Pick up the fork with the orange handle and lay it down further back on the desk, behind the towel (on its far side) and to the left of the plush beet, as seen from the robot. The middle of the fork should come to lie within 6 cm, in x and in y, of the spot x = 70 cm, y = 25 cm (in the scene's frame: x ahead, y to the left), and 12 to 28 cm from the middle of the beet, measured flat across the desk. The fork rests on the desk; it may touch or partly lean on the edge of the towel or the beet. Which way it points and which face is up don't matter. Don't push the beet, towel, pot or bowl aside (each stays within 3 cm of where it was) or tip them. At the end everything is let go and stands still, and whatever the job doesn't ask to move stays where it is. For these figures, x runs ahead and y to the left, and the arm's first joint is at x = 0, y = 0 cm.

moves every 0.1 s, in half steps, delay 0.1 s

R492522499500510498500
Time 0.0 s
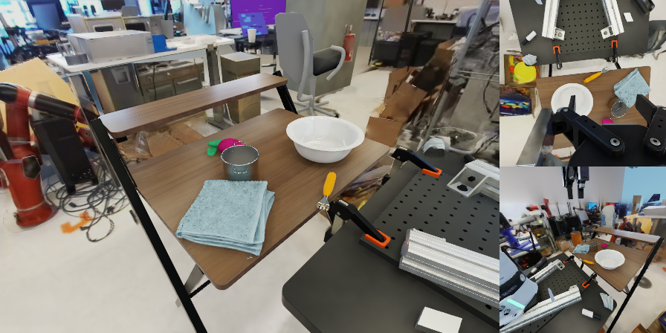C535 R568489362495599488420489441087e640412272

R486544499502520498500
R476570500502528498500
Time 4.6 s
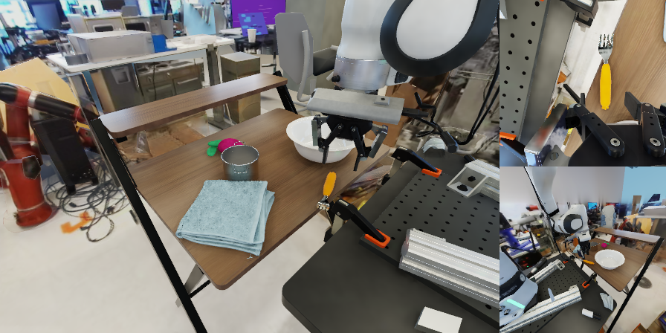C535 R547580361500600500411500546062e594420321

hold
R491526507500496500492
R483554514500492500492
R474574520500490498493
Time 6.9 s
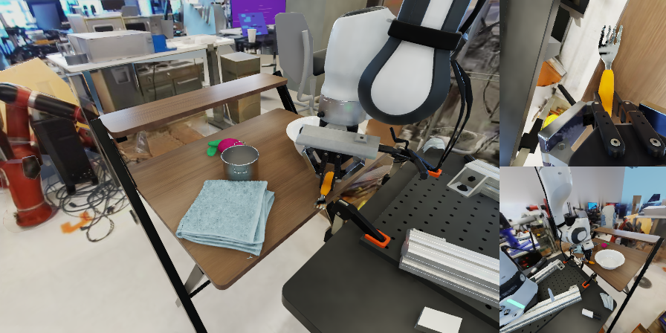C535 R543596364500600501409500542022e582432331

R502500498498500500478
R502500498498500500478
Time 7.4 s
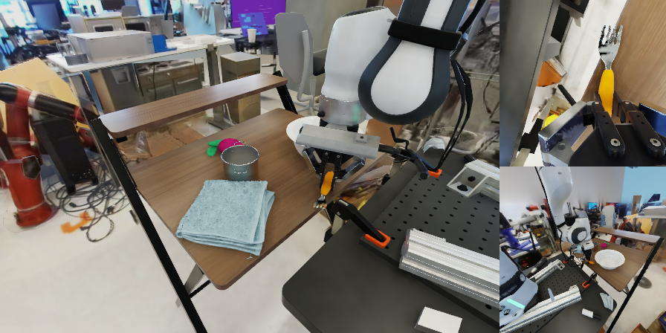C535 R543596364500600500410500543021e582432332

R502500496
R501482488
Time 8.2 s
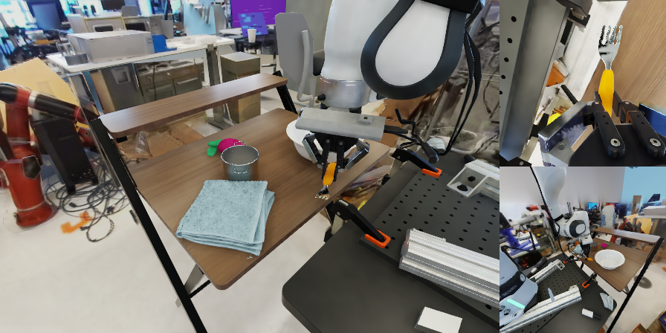C535 R543582362502600499410502542021e591423324

R507420491
R507460489
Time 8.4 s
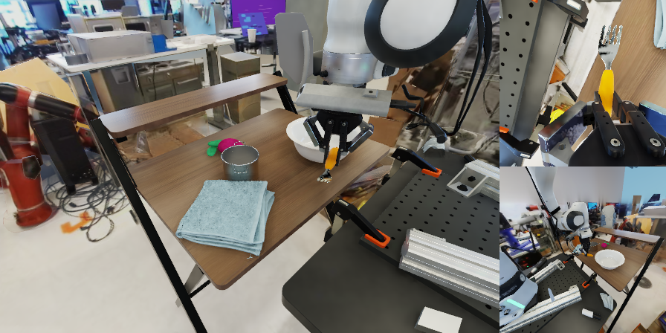C535 R543574362502600500410502543021e595418319

R503484488
R499492492
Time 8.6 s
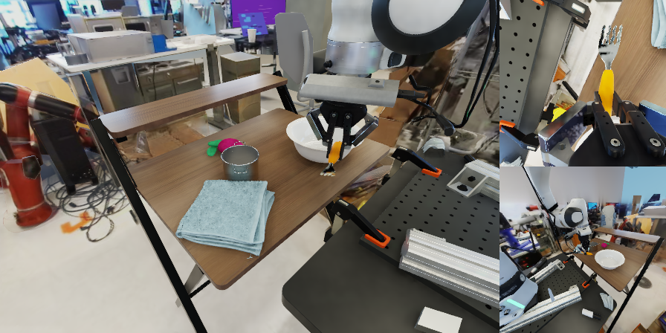C535 R544573361502600500410502543021e597417317

R496492496
R494490499
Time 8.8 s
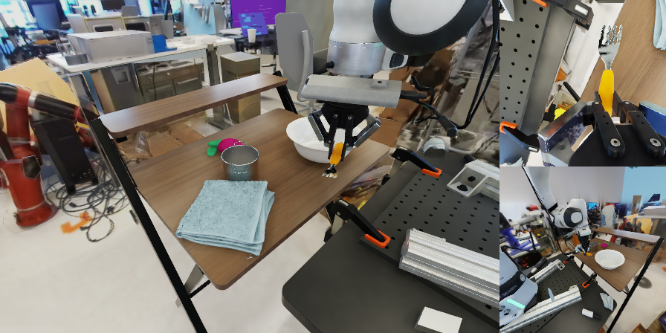C535 R544574360502600499410502543021e597417317

R494490499
R496492500
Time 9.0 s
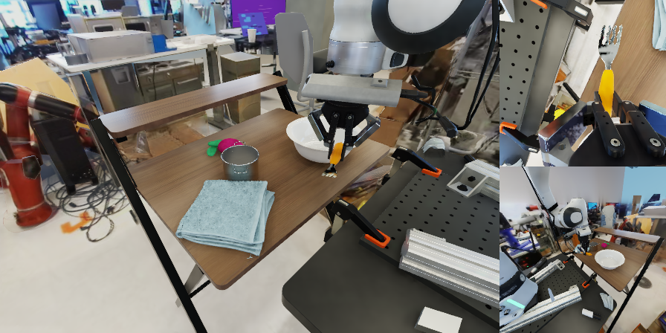C535 R544573360501600499410502543021e597417317

R498494500
hold
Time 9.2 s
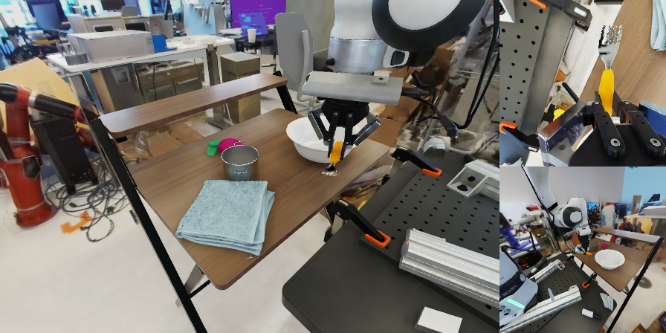C535 R544572360501600499409501542021e597416316

hold
R496502500
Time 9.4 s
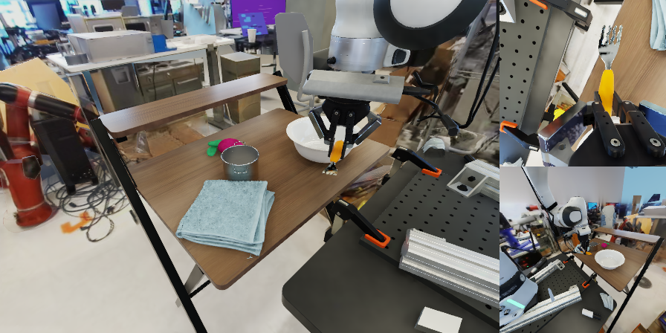C535 R544572360501600499409501542021e598416316

R496504500
R498504500
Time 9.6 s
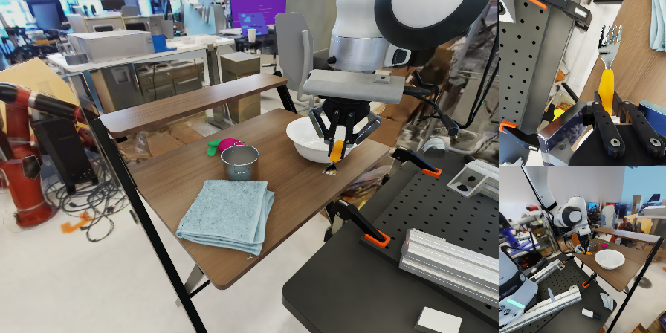C535 R544572360500600500409501542021e598416316

R498504500
hold
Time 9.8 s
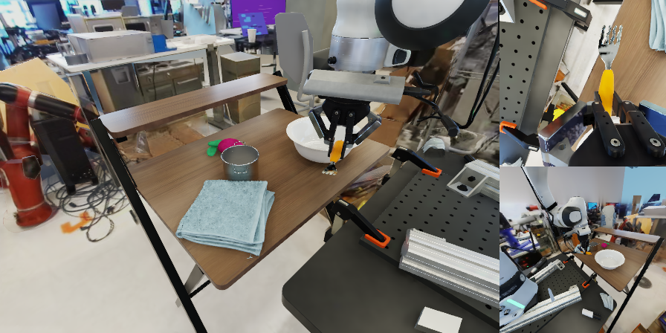C535 R544572360500600500409500542021e598416316

hold
hold
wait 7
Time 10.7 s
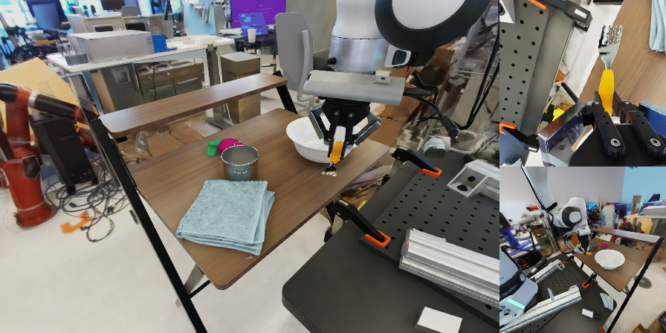C535 R544572360500600500409500542021e597416316

hold
hold
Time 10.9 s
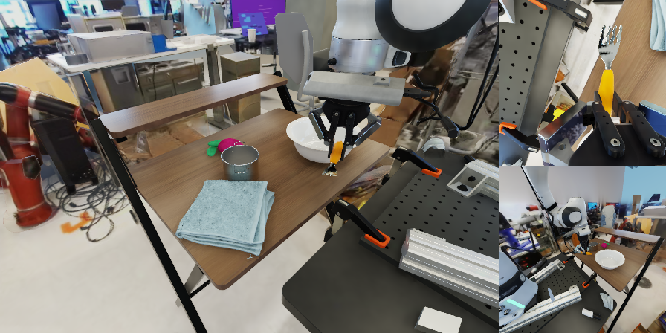C535 R544573360500600500409500542021e597416316

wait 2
R473490508
R449482513
R424476517
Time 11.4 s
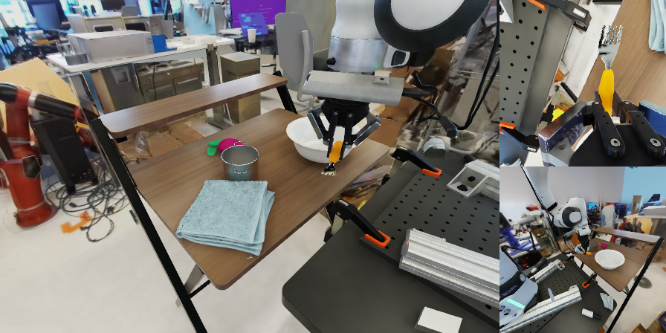C535 R542572361500600500409500542021e597416316

R412476516
R406476515
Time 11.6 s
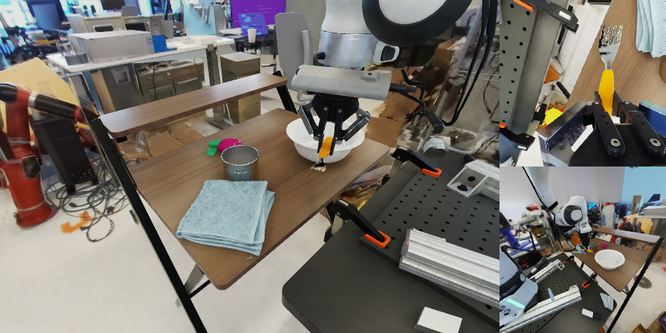C535 R537570362498600501409498541021e596417316

R431486510496502496490
R431488510496502496490
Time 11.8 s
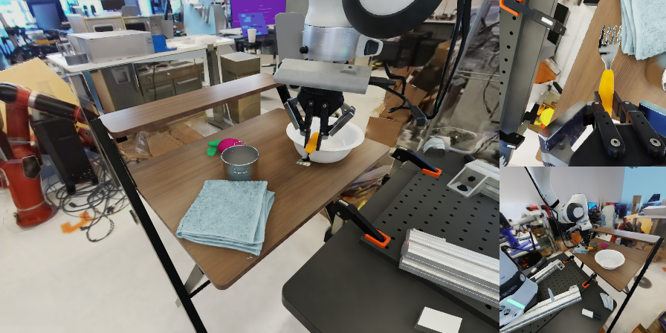C535 R528567364498600502409497541021e594418316

R429490511497504494490
R416488514497504494490
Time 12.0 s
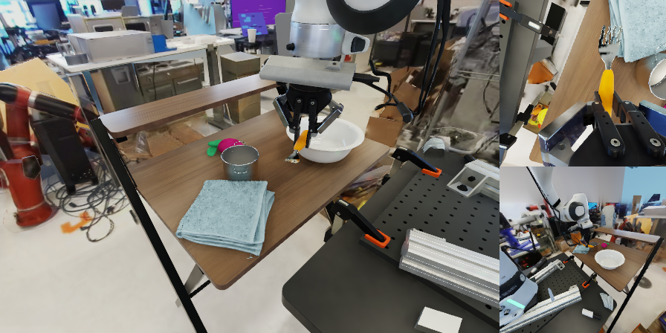C535 R525567365498600502409497541021e592419317

R433490512497502494490
R428492513496502496490
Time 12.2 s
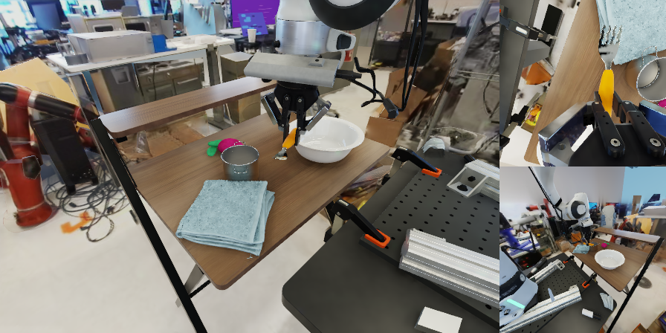C535 R517565366498600502409498541021e589420318

R426494515497502494490
R416492518497504494490
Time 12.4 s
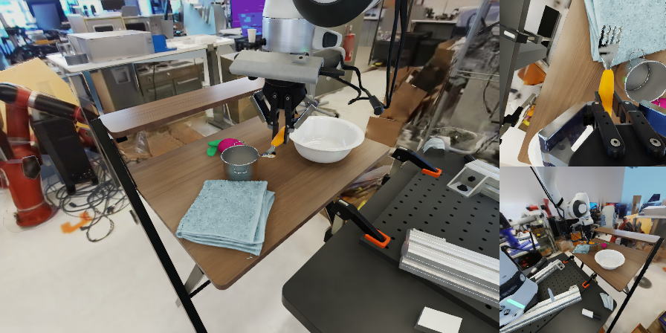C535 R514565366498600502409497541021e588421319

R432494516497502494490
R428496517497502494490
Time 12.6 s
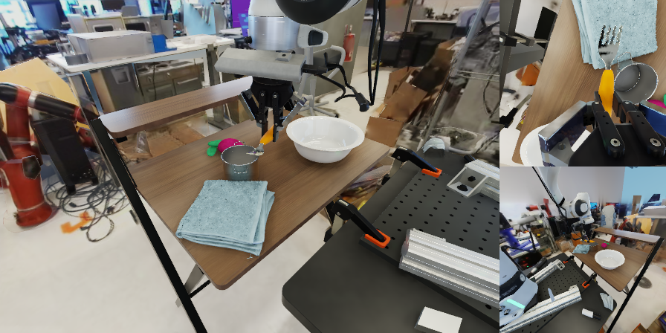C535 R508564368498600501409498541021e585423320

R424496519497502494490
R414494522496504496490
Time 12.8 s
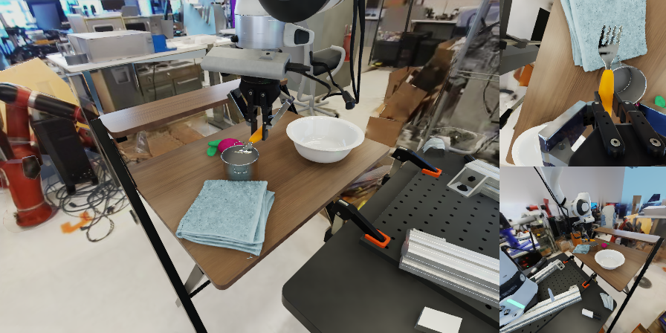C535 R503564369498600501409498541021e583425321

R432496518498504496490
R428498517499504494490
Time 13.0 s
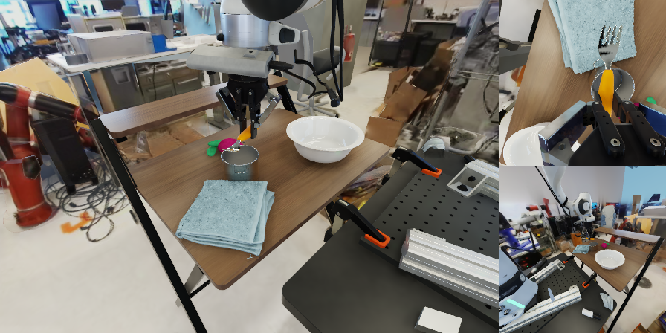C535 R496563370498600501409498541021e580427322

R424500519497502494490
R414500522497502494490
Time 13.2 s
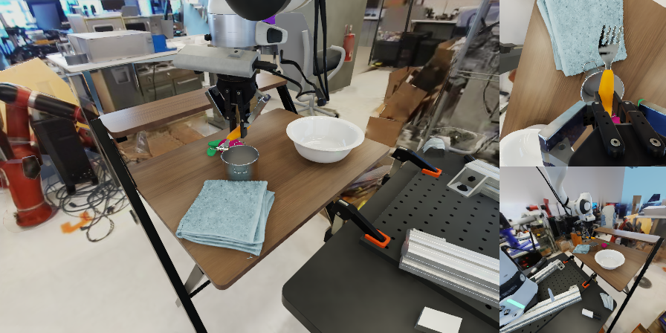C535 R491563371498600501409498541021e577430323

R432500522499502494490
R428506523499504494490
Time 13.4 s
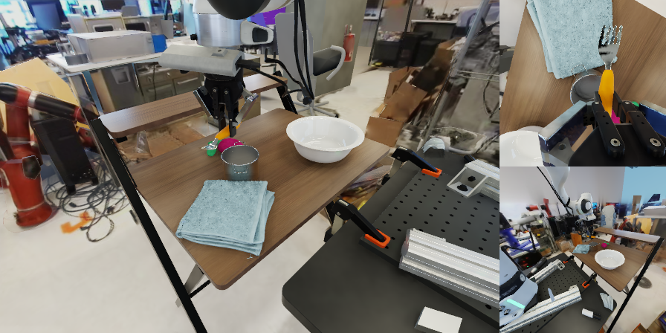C535 R485563372498600501409498541021e574433324

R423510525499504494490
R413510528499504494490
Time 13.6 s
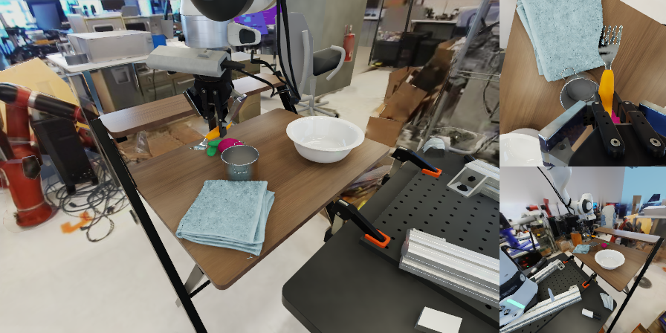C535 R480564372498600500409498541021e571436325

R431508526499504494490
R433522526501504494490
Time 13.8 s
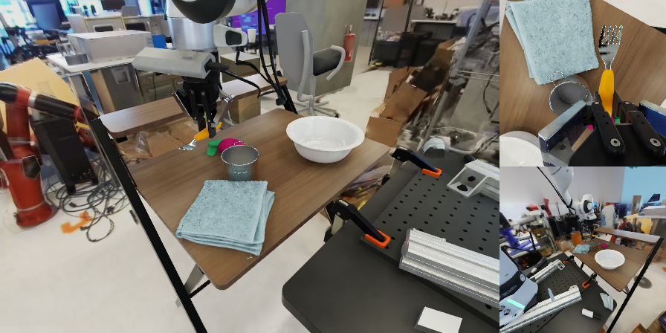C535 R474565373498600500409498541021e568440326

R433534528501504494490
R427544531501504494490
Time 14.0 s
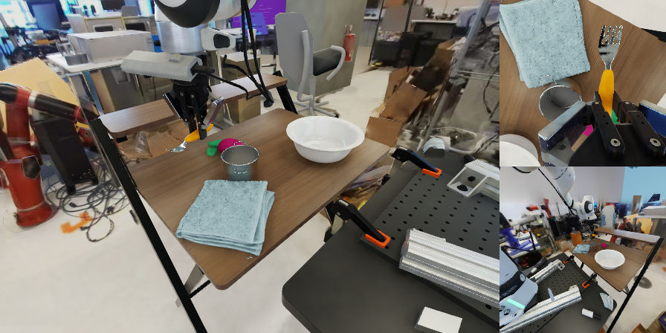C535 R468567374498600500409498541021e564446327

R445534529501504494490
R457550528501504494490
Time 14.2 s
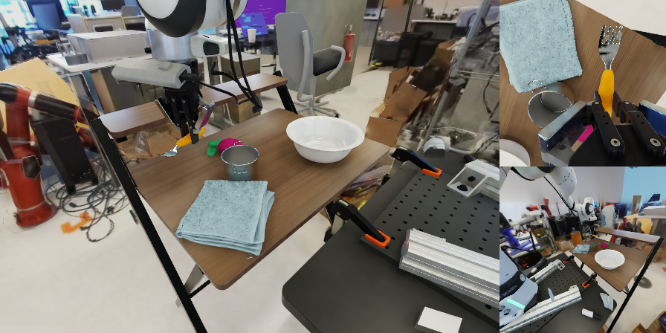C535 R464569374498600499409498541021e561450328

R469564527501504494490
R475578528503504494490
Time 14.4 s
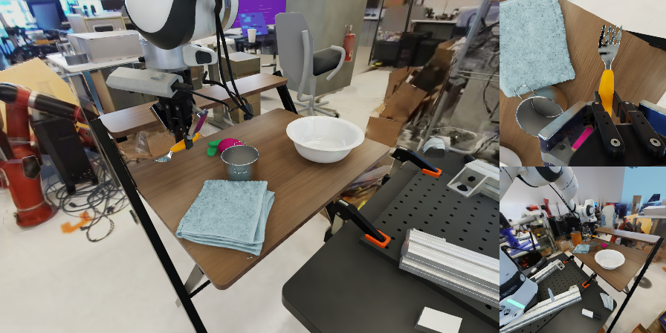C535 R460575375498600499409499541021e558457329

R484560525503504494490
R490564523502504496490
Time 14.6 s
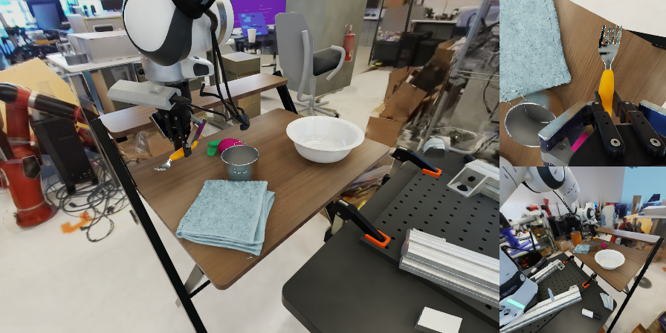C535 R459579376499600499409499541021e556461329

R492568521502504496490
R494554522
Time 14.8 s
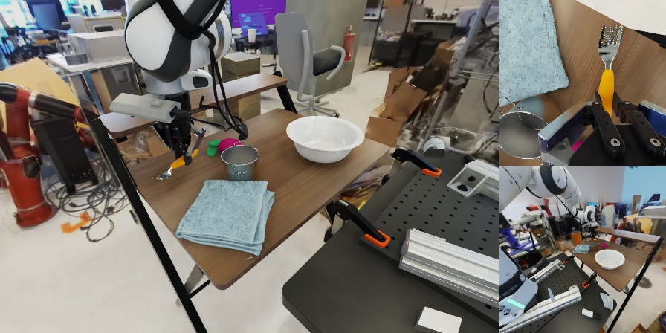C535 R458585376500600499409500541021e555466330

R494550524
R494544524
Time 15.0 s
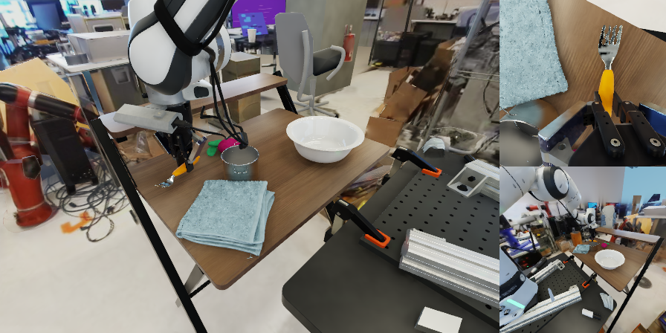C535 R458591376501600498409501541021e554470330

R494532524
R494524522
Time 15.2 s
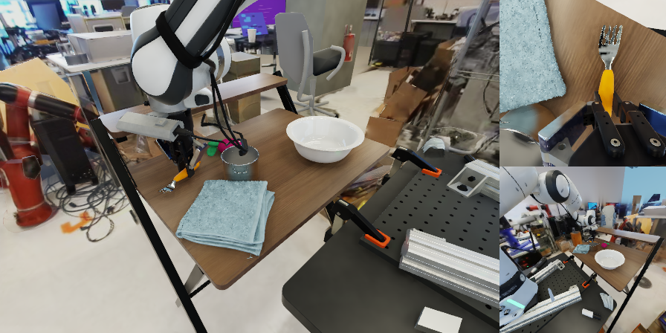C535 R458594376501600498409501541021e553472330

R494512522
R496502520
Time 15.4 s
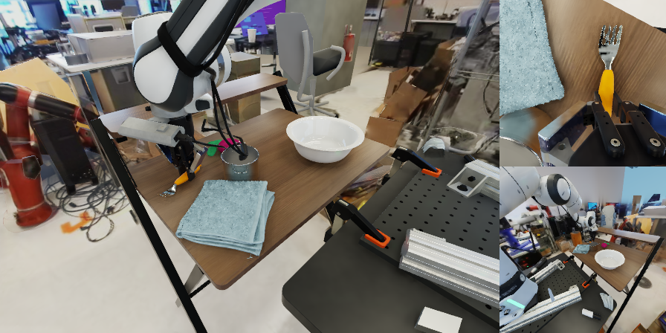C535 R458596376501600498409501541021e553474330

R498500520504504500528
R500500518504504500528
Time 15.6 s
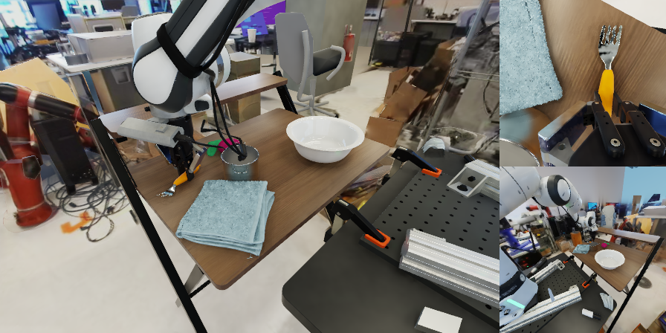C535 R457596376500600498409501541021e553475330

R500500518504504500528
R502498518504504498520
